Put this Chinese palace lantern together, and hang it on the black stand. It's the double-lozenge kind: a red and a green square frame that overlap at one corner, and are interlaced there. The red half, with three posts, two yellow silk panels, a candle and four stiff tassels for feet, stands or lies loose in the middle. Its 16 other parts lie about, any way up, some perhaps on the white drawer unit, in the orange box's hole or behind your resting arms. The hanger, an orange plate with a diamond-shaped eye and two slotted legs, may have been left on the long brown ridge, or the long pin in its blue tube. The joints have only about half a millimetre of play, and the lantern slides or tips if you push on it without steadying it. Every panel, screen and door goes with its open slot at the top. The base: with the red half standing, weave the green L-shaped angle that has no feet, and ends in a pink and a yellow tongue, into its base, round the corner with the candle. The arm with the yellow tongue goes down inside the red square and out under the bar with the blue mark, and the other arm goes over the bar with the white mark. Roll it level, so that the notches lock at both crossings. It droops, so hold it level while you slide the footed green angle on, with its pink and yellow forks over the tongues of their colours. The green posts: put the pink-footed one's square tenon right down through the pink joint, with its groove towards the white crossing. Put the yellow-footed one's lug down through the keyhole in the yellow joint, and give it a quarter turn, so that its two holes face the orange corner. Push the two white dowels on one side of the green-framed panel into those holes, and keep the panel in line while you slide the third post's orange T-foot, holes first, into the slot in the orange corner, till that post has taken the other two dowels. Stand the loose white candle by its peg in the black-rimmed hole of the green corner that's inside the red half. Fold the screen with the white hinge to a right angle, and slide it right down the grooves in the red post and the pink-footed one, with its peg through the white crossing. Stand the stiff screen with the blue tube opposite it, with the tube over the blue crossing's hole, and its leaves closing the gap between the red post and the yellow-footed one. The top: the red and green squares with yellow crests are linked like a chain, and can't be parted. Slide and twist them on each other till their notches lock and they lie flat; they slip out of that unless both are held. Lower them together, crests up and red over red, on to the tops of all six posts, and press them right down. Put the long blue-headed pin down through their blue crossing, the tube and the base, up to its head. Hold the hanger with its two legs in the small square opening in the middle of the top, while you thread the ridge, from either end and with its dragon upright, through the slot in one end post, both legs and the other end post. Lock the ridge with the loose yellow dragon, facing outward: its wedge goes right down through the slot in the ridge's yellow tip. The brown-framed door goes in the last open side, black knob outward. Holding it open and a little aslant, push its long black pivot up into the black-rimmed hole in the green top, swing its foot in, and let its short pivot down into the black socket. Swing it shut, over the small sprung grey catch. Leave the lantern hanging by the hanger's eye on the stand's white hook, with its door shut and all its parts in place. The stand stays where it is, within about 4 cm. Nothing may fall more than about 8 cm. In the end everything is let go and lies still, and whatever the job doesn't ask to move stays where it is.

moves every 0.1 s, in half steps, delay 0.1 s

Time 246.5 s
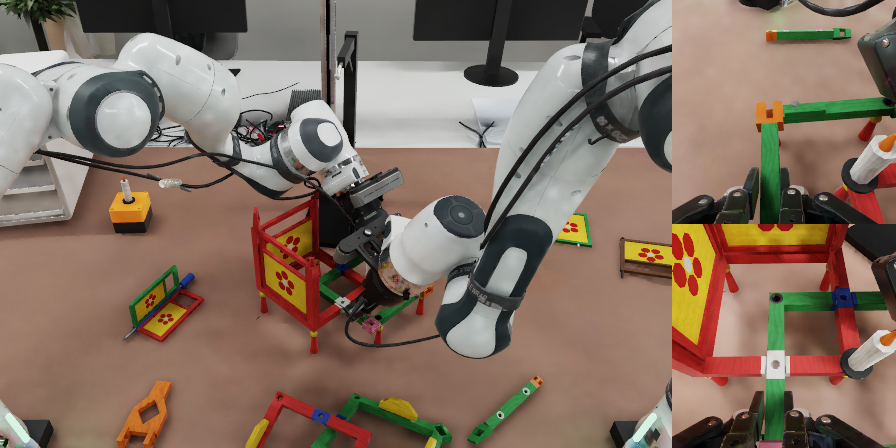C536 R508690437464586536571500571016e580549373 L529689468550571450427504432017e418585429

hold
hold
hold
hold
L498502500
L494502500
L494502500
L494502500
L496502500
L496502500
L496502500
L496502500
L496502500
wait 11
R502500502502500498514
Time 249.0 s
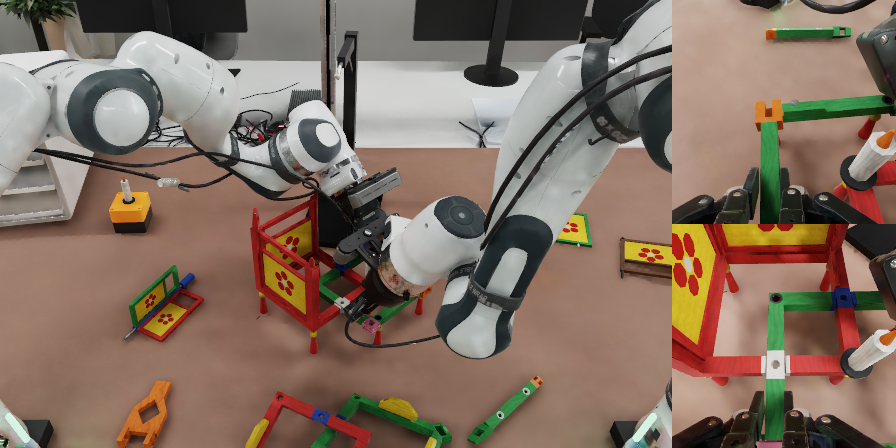C536 R508690436464586536571500571016e580549373 L529689468550571450427504432017e418585429

hold
hold
R500500500502500500496
R494498496500500500489 L506494500
R494498496500500500489 L506494500
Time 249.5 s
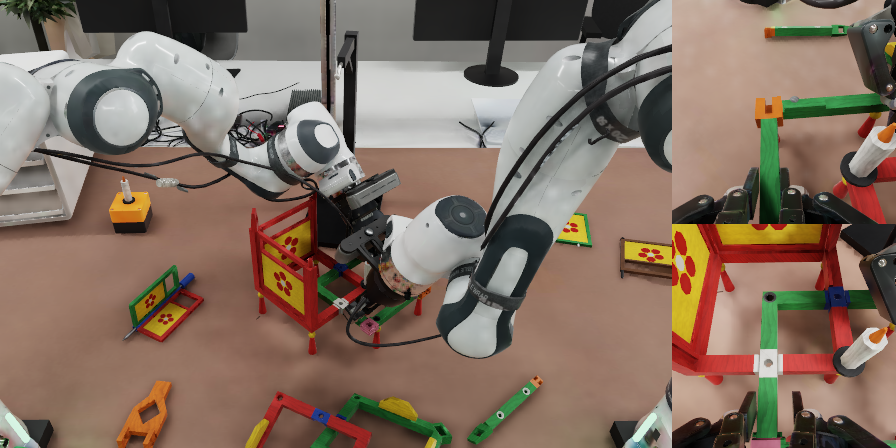C536 R509690437464586536571500571025e580549373 L528690468550571450427504432017e417585430

L506494496
R500500504 L506494496
R500500504 L506494496
R500500504 L506494496
L506496496
L504498496
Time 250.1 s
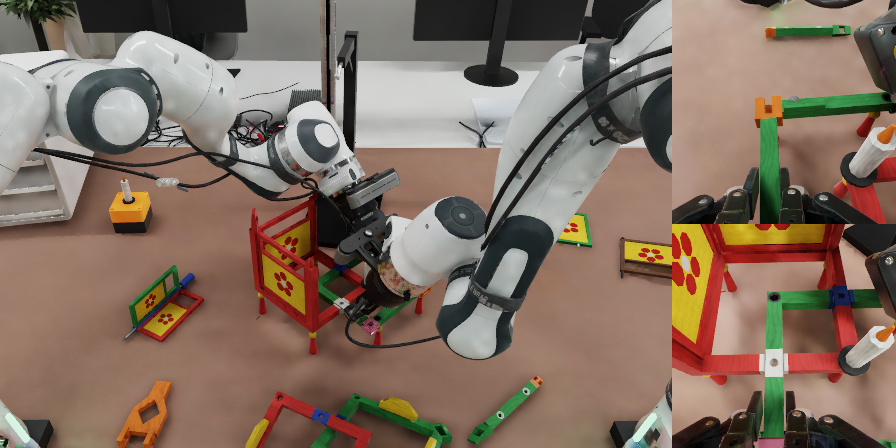C536 R509690436464586536571500571019e580549373 L528690468550571451427504432017e417584430

L504500498
R498500504502500498509
R500500504502500500509
R498500504502500500508
R496500500
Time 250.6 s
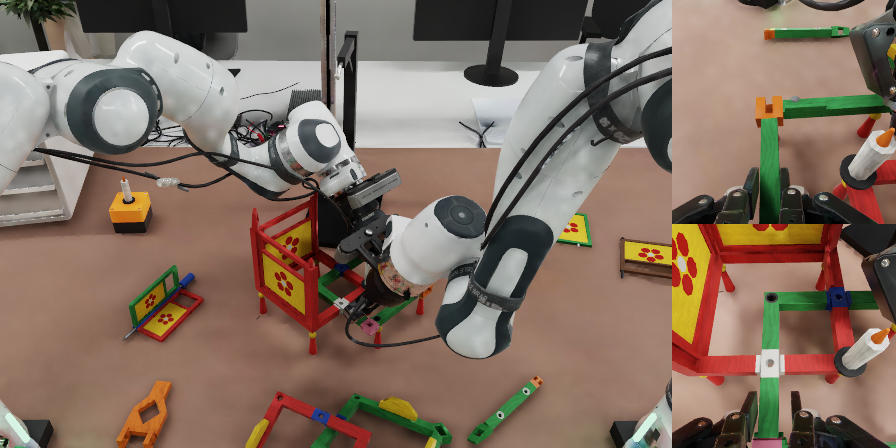C536 R509689437465586537571499570028e580549373 L528690468550571450427504432017e418584429

R496500500 L500500504
R496500500 L500500504
R496500500 L500500504
R496500500 L500500504
R496500500 L500500504
R496500500 L500500504
R496500500 L500500504
R496502500 L500500504
R496502500 L500500504
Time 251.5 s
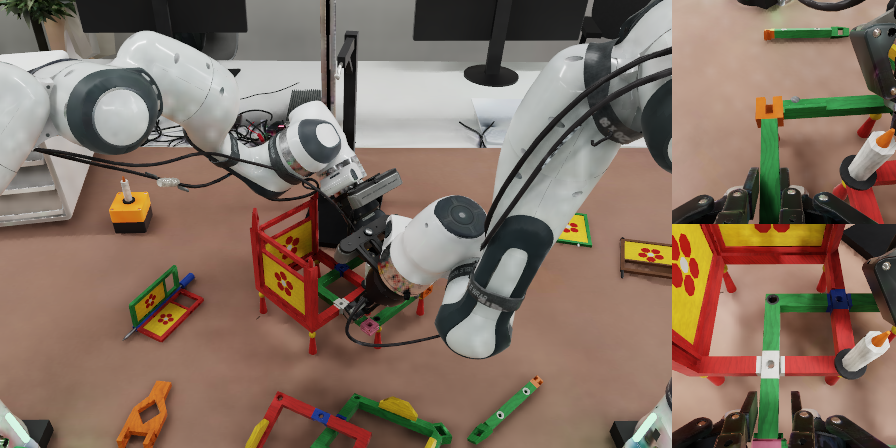C536 R509689437464586537571499570028e580549373 L529690467550571450426504432017e418584429

R498504498 L500500506
R498504498 L500500506
R498502498 L500502504
R498502498 L500502504
R498502498 L500502504
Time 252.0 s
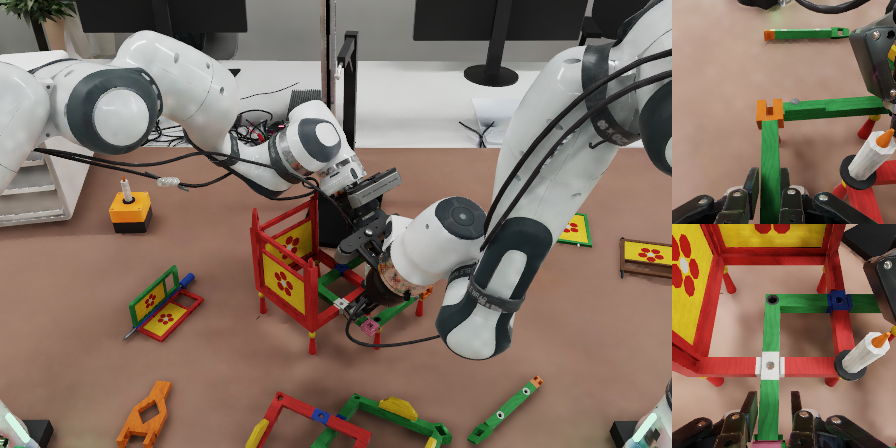C536 R508689437464586537571499571028e580550372 L528689468550571450427504432017e418584429

L502502502
L502502502
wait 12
L500502500500498500508
L500502500500498500508
L500502500500498500508
hold
hold
hold
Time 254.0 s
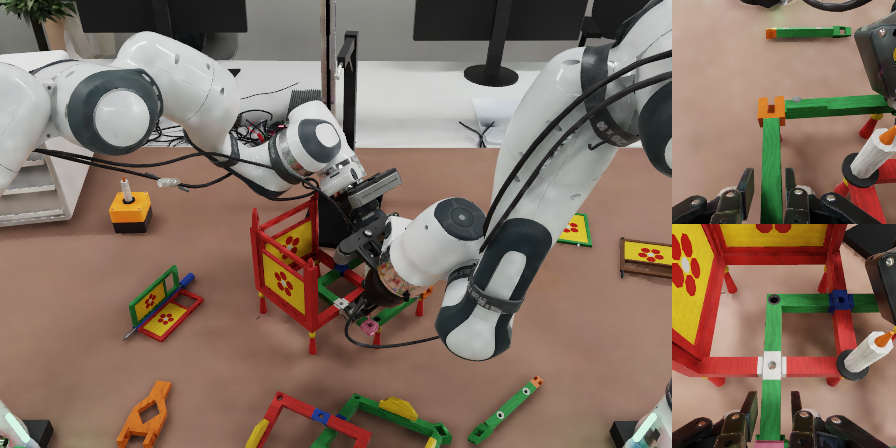C536 R508690437464586537571499570028e580549372 L529690468550571451427504432026e417584429

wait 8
R510476490 L484480512
R518452480 L470460526
R528428468 L458440540
R538414452 L446424546
R562426466494496498500 L450438532
R582450488490494498500 L460458516
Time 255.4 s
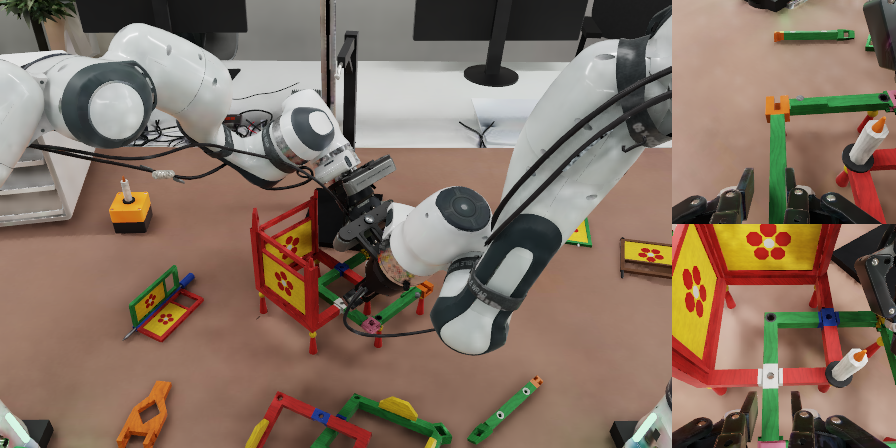C536 R509680437465584542572496569028e585546366 L526684474552570452429506430026e415583430

R592472510488494498500 L470480500498506504500
R598488531488496500500 L478492490498506504500
R592494534488496502500 L480496488500506504500
R582498530490494504500 L480496492500506504500
R576500534492492502504 L482494494
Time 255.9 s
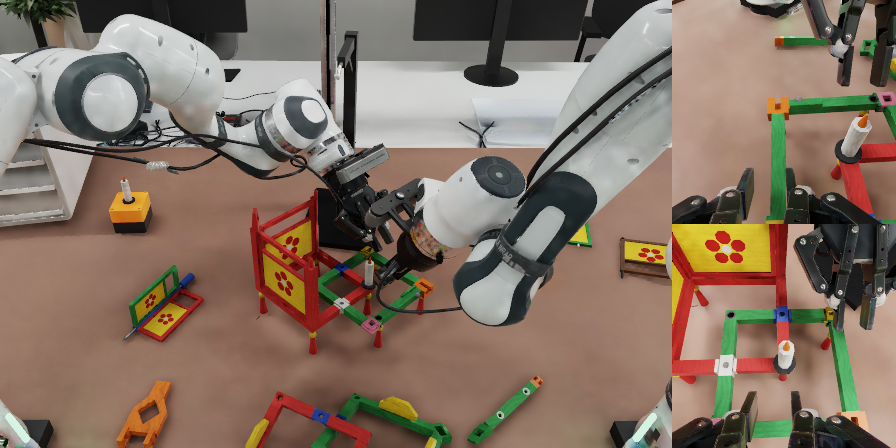C536 R523675445468585541573495568028e596540370 L524681475552570451428505430026e413580431

R576502538492492502500 L486492498
R572502540492492502500 L492494500
R570502542492494498500 L496496500
R570502542492494494500
R566504538492496492500
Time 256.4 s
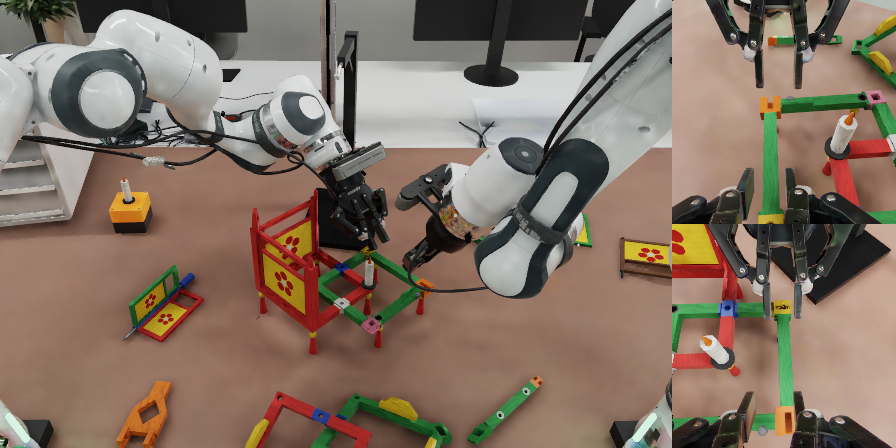C536 R537676457471587540574493567032e601538379 L521679475550571450427504432026e413579430

R564508536490496490500 L502504500
R560510536488496490500 L502504500
R556508540488494490500 L502502502
R558506548488496492505
R558506554486496494505
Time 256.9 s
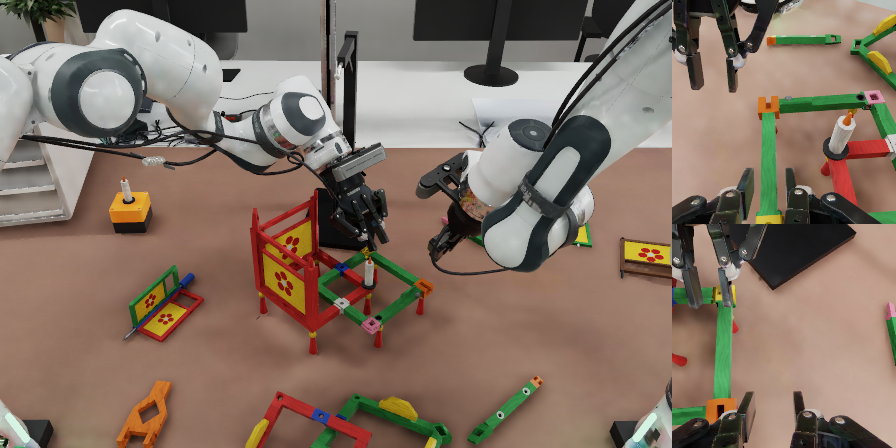C536 R551677467481590538575488565032e605537383 L521680475550571450427504432026e413579430

R554506552486496496505
R552504556486494498500
R554498560486494498500
R554494560486496500500 L504502502
R554494560488496500500 L504502502
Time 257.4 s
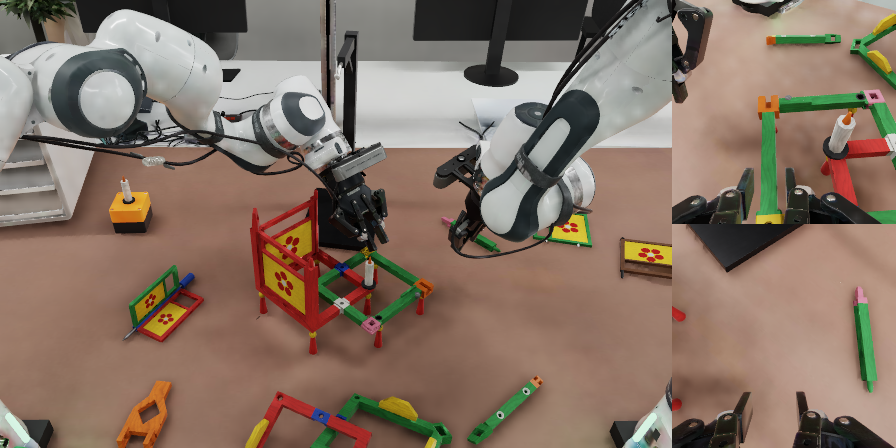C536 R564681479488594532575488565037e607538392 L521680475550571450427504432026e413579430

R552496560488496502500 L504502502
R552502556490496500500 L504502502
R556510560490496500500
R558516564490498500500
R554522562490498500500
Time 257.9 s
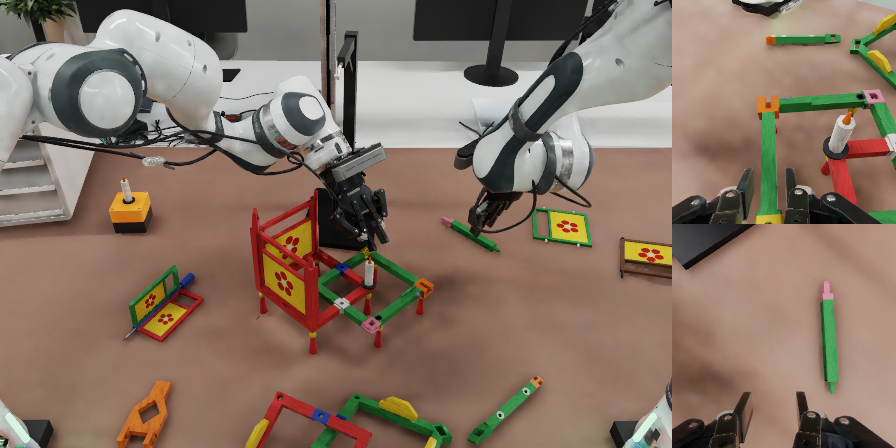C536 R575681490487596525575493565037e609539398 L521680475550571450427504432026e413579430

R540520550494498498500
R530522544496496500500
R522522536496496502500
R518522530496496504500
R520520530
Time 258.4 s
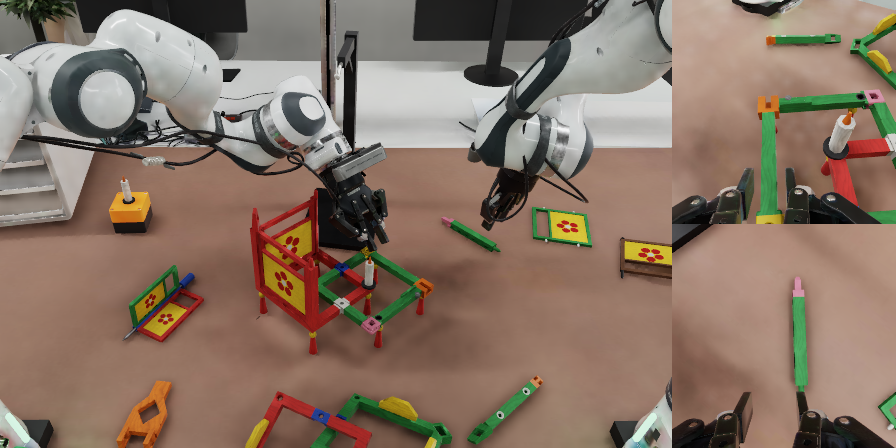C536 R583684499486597521576497565037e606542404 L521680475550571450427504432026e413579430

R518516526
R514514522500496502500
R510512518
R510510518500496504500
R512510518
